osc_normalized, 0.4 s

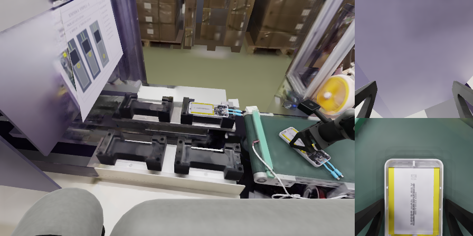R 413 -361 200, 38 19 -91, 46 -89 1, 73. L 162 463 503, 91 25 -32, -34 3 -94, 89. Base. Camera 62 59 676, 69 -1 -72, 0 -100 1

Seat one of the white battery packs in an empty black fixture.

[-0.008, 0.010, 0.013, -0.004, 0.001, 0.002, -0.22, 0.000, 0.000, 0.000, 0.000, 0.000, 0.000, -0.98, 0.000, 0.000, 0.000]
